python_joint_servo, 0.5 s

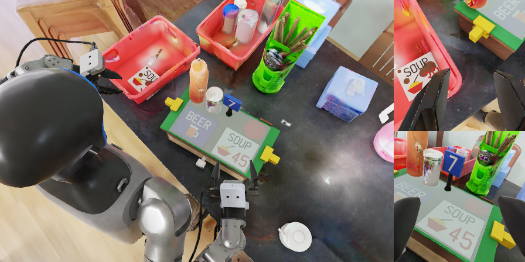R joints 49 -22 -28 -34 30 -19 40, 158 -222 204, 92 37 -11, 38 -90 20, 73. L joints 9 74 22 -35 -55 42 -39, 228 155 200, 44 -65 -62, -82 -57 2, 40. Camera -4 -202 809, 31 15 -94, 43 -90 -1
right.servo_j([0.862, -0.378, -0.490, -0.590, 0.516, -0.337, 0.690])
right.gripper.move(0.073)
left.servo_j([0.157, 1.287, 0.386, -0.605, -0.958, 0.733, -0.672])
left.gripper.move(0.040)

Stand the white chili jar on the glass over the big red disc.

right.servo_j([0.937, -0.200, -0.519, -0.304, 0.655, -0.603, 0.851])
right.gripper.move(0.078)
